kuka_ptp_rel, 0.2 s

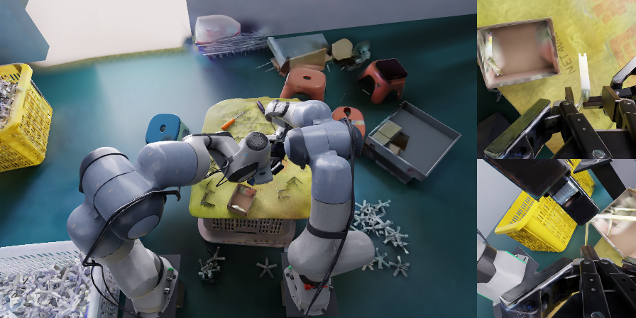R joints 8 39 -5 -103 30 71 59, 358 -155 120, -87 41 -27, 48 58 -66, 2. L joints -52 4 1 -134 8 148 64, 354 -119 163, 17 -8 -98, 84 -51 19, 37. Camera -190 -26 1188, 52 -1 -85, -2 -100 0

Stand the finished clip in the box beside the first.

R: GRIP(0.0)
L: PTP_REL {A1 0.07, A2 0.87, A3 0.03, A4 0.03, A5 0.20, A6 0.93, A7 -0.11}
L: GRIP(36.4)
